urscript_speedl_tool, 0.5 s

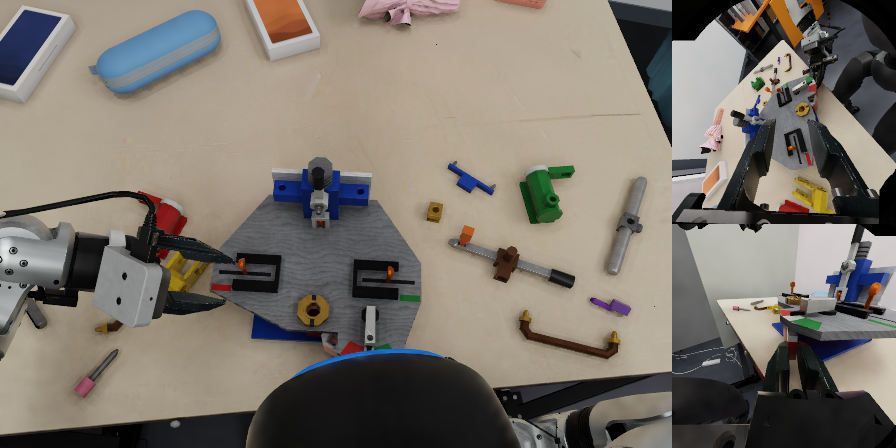R 47 654 153, -86 1 51, 51 -5 86, 9. L -112 495 199, 86 51 6, -26 54 -80, 37. Camera 696, 0 89 46, 100 0 0

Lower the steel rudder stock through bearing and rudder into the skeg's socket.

speedl(in_tool([0.000, 0.019, -0.001, -0.07, 0.02, 0.04]), a=5) # right
rq_move(255) # right
speedl(in_tool([0.000, 0.000, 0.000, 0.00, 0.00, 0.00]), a=5) # left
rq_move(137) # left
